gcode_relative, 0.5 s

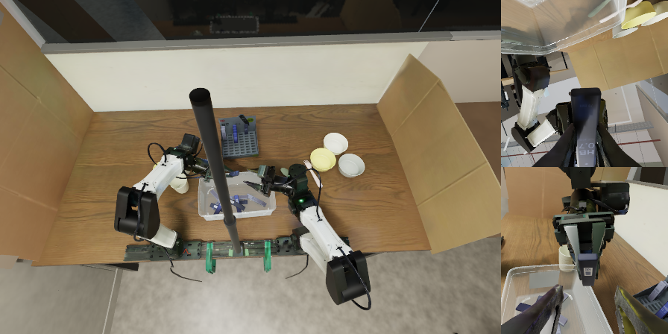R 211 -48 245, 33 94 -10, 93 -30 23, 43. L 241 19 214, -15 -94 -32, 93 -25 28, 17. Camera -166 -43 1007, 48 -2 -88, -4 -100 0

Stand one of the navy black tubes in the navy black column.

T1 G91 G1 X7.4 Y11.8 Z2.6 A-0.9 B-1.6 C-0.7 S43.7
T2 G91 G1 X0.1 Y0.6 Z0.4 A0.0 B0.0 C0.2 S13.2
